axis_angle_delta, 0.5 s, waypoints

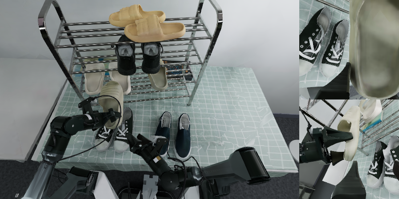R 142 67 266, 74 64 -18, 31 -57 -77, 61. L 213 180 279, 52 -42 -74, 15 -81 57, 85. Camera -113 10 907, 57 1 -82, 5 -100 3

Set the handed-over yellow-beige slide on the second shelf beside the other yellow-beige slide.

right position: -0.3 0.1 -0.6; rotation: -0.73 -0.19 0.66 1.4; gripper: 6.0
left position: -0.4 -3.0 -0.3; rotation: -0.37 0.32 0.87 15.1; gripper: 7.5
